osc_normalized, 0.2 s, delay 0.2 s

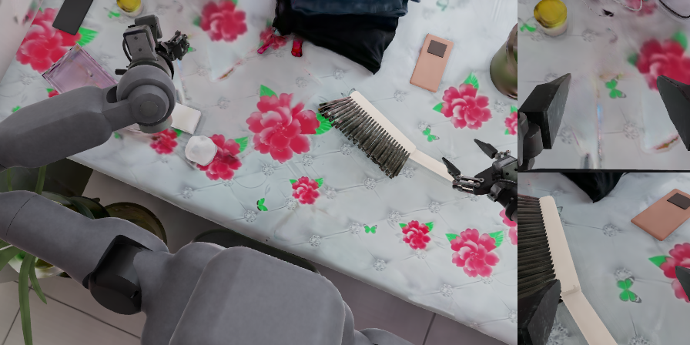R 491 -313 139, 56 62 -55, 77 -63 9, 83. L 458 397 225, 63 36 -68, 54 -84 5, 63. Camera 114 32 1093, 16 7 -98, 38 -93 0

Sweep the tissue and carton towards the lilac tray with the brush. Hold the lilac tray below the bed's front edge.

[-0.029, -0.096, -0.027, -0.049, 0.041, 0.132, -0.74, -0.064, 0.139, -0.076, -0.011, 0.030, 0.137, -0.20]
